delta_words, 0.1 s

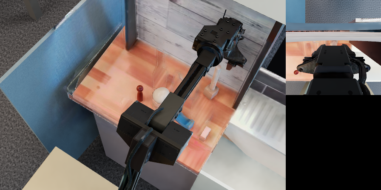R 172 727 432, 12 98 18, 84 0 -54, 36. Camera 897, 0 90 43, 100 0 0

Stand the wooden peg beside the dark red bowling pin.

R down 8 tipaway 0 open 1
